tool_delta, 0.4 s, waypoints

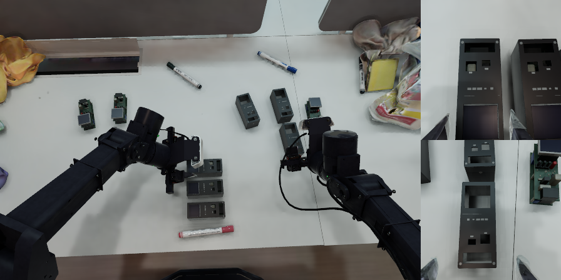R 248 674 249, -9 78 62, 99 0 14, 61. L -47 701 211, 64 77 2, 3 0 -100, 47. Camera 756, 1 93 38, 100 -1 0

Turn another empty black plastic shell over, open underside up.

R505497505499503500501 L472459445528488462499
